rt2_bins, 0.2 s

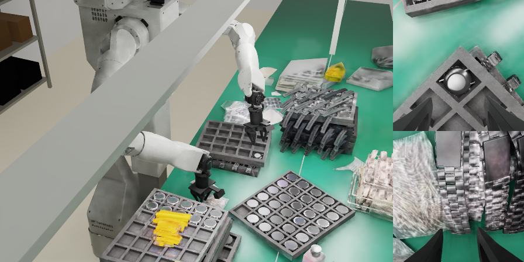R 393 -322 22, 1 -1 -100, -33 -94 0, 36. L 552 -3 158, 20 -17 -96, -65 -76 0, 54. Base. Camera 848 -1642 1337, -28 78 -56, 94 34 0

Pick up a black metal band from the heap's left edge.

0 127 128 126 128 128 128 152 128 128 128 128 128 128 104 128 128 128
